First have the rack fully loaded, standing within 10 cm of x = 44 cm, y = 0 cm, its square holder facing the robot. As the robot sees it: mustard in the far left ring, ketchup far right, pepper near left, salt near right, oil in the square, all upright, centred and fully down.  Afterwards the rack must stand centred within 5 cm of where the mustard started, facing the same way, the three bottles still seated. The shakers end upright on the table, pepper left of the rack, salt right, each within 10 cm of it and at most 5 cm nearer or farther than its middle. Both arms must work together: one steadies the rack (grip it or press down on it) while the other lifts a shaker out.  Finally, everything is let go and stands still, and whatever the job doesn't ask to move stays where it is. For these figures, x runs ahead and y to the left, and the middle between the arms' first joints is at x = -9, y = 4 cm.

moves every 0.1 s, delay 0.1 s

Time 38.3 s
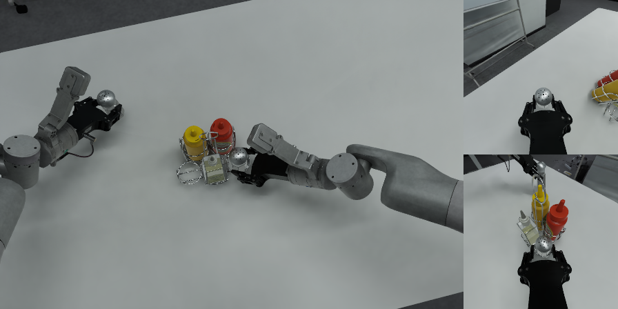C573 R506743317426561528536500593046e619664267 L435737348538562569587500451038e404658232

R515486496 L515490476501504500490
R517485496 L516492473500504500490
R510478499501496500490 L516491473500504500490
R503472502500492501490 L517491472500504500490
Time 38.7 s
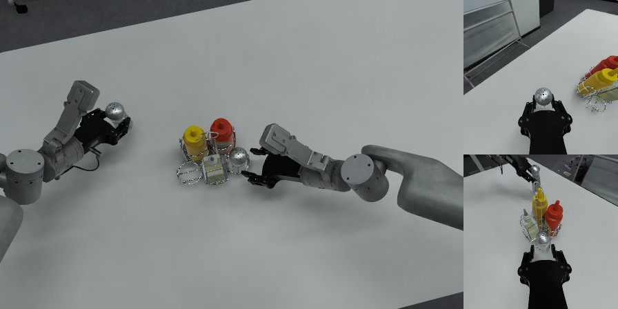C573 R510736315425561524532501595040e623659265 L443734337543562566584499446038e399656225

R500469506501491501493 L516491474501504500490
R497469508502490501500 L517491474501504501490
R493467509502489501500 L518492472500504501490
R493468510502490501500 L517493473500504500490e493500480
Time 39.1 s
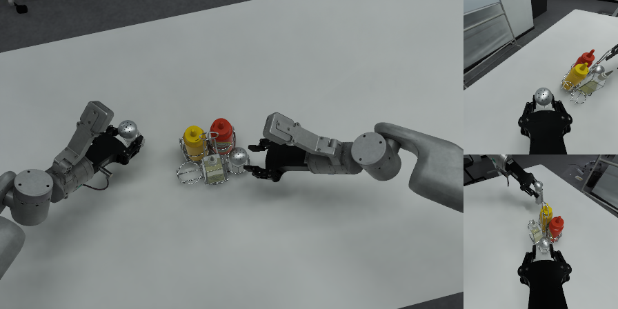C573 R508725316421560514518502598036e623656266 L450731327546562564581500441038e396654218

R491468510502489501500e494500508 L516494474501504500490e494502480
R490469510501489501500e491501510 L518497472500503500490
R489472509500490502500 L518498472500503500490
R488480510501491501500 L516499475500504500490
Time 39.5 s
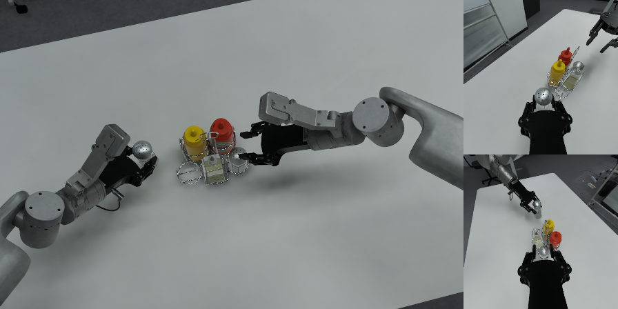C573 R504713318419559501502502600036e620655270 L458730316550562561578500437038e394654212

R487486512502492501500 L513501479500503500490
R487489510501493501500 L510500484500502500490
R489492508501495501500 L508500486
R491494507501496500500 L506500489501501500490
